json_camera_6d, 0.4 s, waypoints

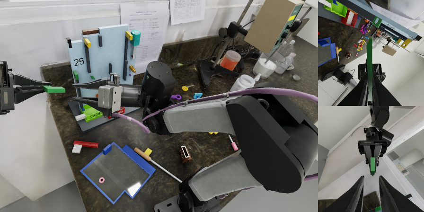R -186 -31 417, -95 -5 -30, 12 -97 -21, 25. L -263 -45 415, 68 -8 73, 12 -97 -22, 6. Camera 597, 20 -64 -74
{"right": {"position": [-0.186, -0.031, 0.417], "rotation": [0.278, 0.240, -0.930, 0.118, -0.970, -0.215], "gripper": 0.025}, "left": {"position": [-0.263, -0.045, 0.415], "rotation": [-0.722, -0.239, 0.649, 0.123, -0.968, -0.220], "gripper": 0.006}}

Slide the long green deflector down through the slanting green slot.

{"right": {"position": [-0.209, -0.037, 0.414], "rotation": [0.267, 0.234, -0.935, 0.149, -0.968, -0.200], "gripper": 0.025}, "left": {"position": [-0.263, -0.045, 0.415], "rotation": [-0.720, -0.239, 0.651, 0.123, -0.968, -0.220], "gripper": 0.000}}
